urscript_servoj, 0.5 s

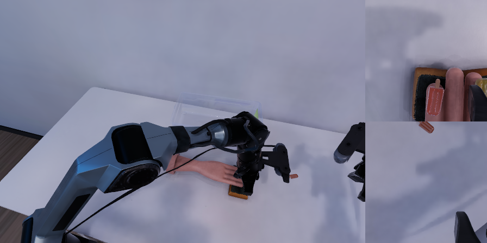R joints -6 83 -60 1 51 -68, 330 -336 178, 33 -3 -94, 82 -48 31, 19. L joints -52 135 -113 -6 63 38, 309 -108 65, 2 -22 -98, -100 -7 0, 12. Camera 2 5 603, 65 19 -74, 28 -96 0
servoj([-0.1082, 1.4540, -1.0518, 0.0178, 0.8851, -1.1808]) # right
rq_move(208) # right
servoj([-0.9034, 2.3538, -1.9797, -0.1075, 1.0998, 0.6616]) # left
rq_move(224) # left

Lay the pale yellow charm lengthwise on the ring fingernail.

rq_move(205) # right
servoj([-0.8989, 2.3642, -1.9559, -0.1055, 1.0731, 0.6657]) # left
rq_move(229) # left
